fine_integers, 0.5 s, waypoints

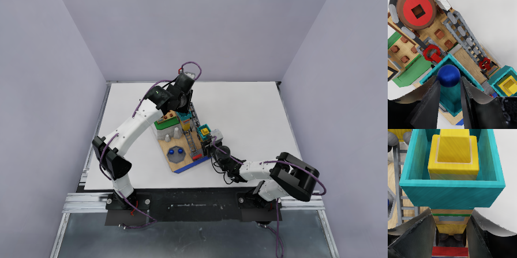R 264 -61 94, 88 44 -21, 45 -89 1, 31. L 349 48 269, 66 -18 -73, -27 -96 -1, 26. Camera -173 14 950, 51 -2 -86, -1 -100 1
26418,-6148,9424,-21847,-5237,-17678,3134,34939,4776,26872,28074,-3943,11169,2634

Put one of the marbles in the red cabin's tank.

26396,-6164,9395,-21843,-5225,-17681,1702,34476,5388,27463,27972,-3617,11388,1206
